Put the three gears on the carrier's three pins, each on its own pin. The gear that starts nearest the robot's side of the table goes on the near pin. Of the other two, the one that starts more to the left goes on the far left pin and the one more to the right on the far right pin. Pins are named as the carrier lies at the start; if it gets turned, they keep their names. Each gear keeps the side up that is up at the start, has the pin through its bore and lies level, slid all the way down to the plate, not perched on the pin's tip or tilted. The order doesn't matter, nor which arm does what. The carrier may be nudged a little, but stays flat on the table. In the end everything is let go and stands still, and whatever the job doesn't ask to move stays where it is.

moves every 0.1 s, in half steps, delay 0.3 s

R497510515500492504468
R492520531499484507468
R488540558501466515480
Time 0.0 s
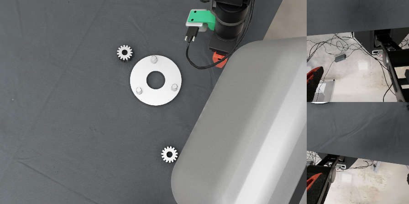C581 R543694309513599489533506594098 L499688198526596487555497583098

R485554575503448523500
R491558582504444525500
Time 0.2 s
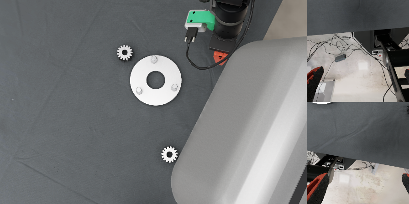C581 R542694310511599489529507595086 L499688198526596487555497583098

R496556579504444525500
R496556583503446523500
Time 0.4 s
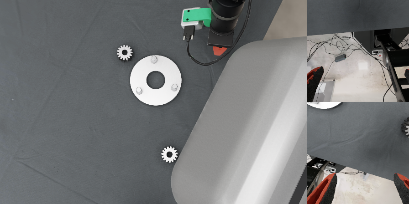C581 R539699316505600491509508599067 L499688198526596487555497583098

R499560589503446523500
R502550576502464517500
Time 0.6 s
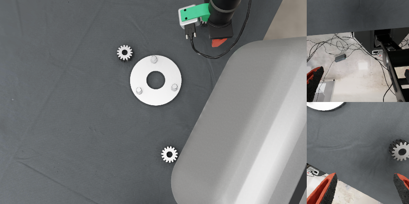C581 R537703322498600492491507599067 L499688198526596487555497583098

R509538561502482508500
R508518532501494502500
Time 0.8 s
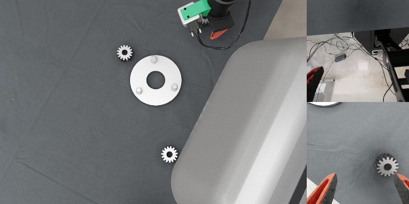C581 R534709330488599491462504592067 L499688198526596487555497583098

R506506515
R502500504
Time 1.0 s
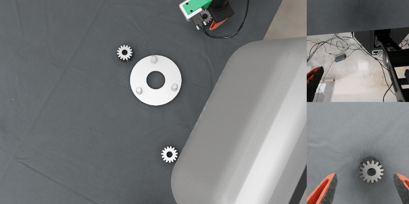C581 R534714337483598490451501587067 L499688198526596487555497583098

hold
hold
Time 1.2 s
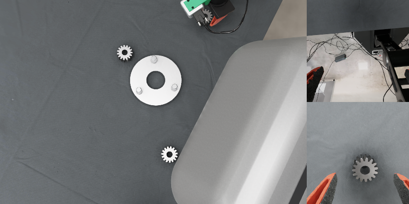C581 R534715339483598490450500586067 L499688198526596487555497583098

hold
hold
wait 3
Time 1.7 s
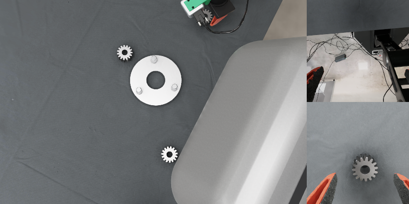C581 R534715339483598490450500586067 L499688198526596487555497583098

R499512503
R500524504
R504544503
R504558500
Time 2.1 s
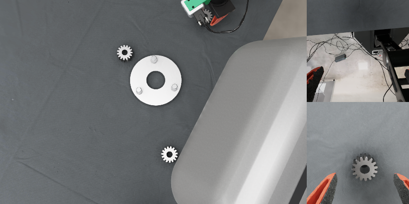C581 R534716340483598490450500587067 L499688198526596487555497583098

R506560495
R505554493
